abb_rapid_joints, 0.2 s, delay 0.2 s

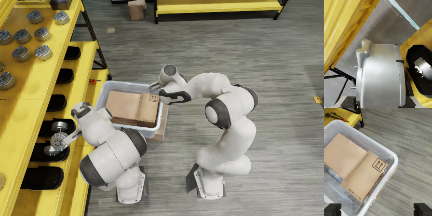R joints -14 14 40 -129 -22 158 62, 537 22 241, 31 14 -94, 43 -90 0, 76. L joints 44 -26 -9 -169 84 113 -41, 168 566 283, -41 85 -31, 63 2 -77, 44. Camera -196 50 1261, 49 -2 -87, -5 -100 -1
T_ROB_R: MoveAbsJ [-14.3,13.6,40.3,-128.6,-21.8,157.5,62.2], vmax, fine, tool0;
T_ROB_R: g_MoveTo 76.4;
T_ROB_L: MoveAbsJ [43.8,-25.8,-9.4,-168.6,83.6,113.2,-41.0], vmax, fine, tool0;
T_ROB_L: g_MoveTo 44.3;

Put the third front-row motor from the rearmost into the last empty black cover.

T_ROB_R: g_MoveTo 78.0;
T_ROB_L: MoveAbsJ [49.2,-13.8,-2.6,-165.1,95.6,122.5,-64.2], vmax, fine, tool0;
T_ROB_L: g_MoveTo 0.0;
